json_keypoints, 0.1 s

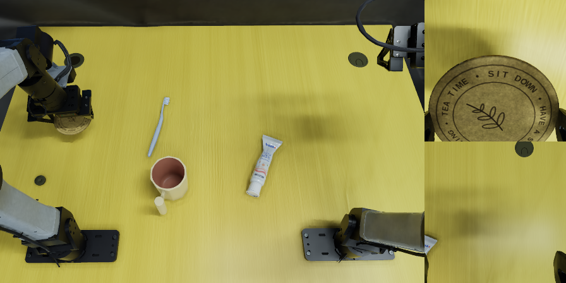R 277 -355 309, 49 1 -87, 0 -100 -1, 98. L 299 346 75, 9 1 -100, 12 -99 0, 93. Camera -80 0 720, 43 -1 -90, -1 -100 0
{"right": {"points": [218.7, -355.4, 413.4, 277.4, -295.5, 309.1, 276.8, -413.7, 308.0]}, "left": {"points": [287.9, 343.8, 194.1, 305.6, 289.7, 74.4, 292.5, 401.5, 74.8]}}

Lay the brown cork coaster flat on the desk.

{"right": {"points": [218.6, -355.3, 413.5, 277.4, -295.5, 309.3, 276.9, -413.7, 308.1]}, "left": {"points": [287.1, 343.9, 172.8, 303.7, 290.7, 53.3, 291.0, 399.1, 53.1]}}
